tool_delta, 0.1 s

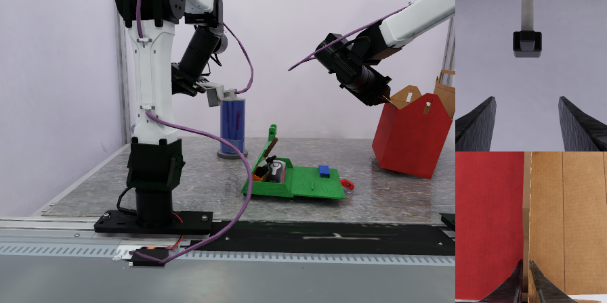R 401 98 885, 61 26 75, 56 -81 -18, 2. L -165 92 856, -49 86 13, -25 1 -97, 43. Camera 300, 0 26 96, 100 0 0

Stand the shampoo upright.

R492489500498497494498 L500500500500500500501
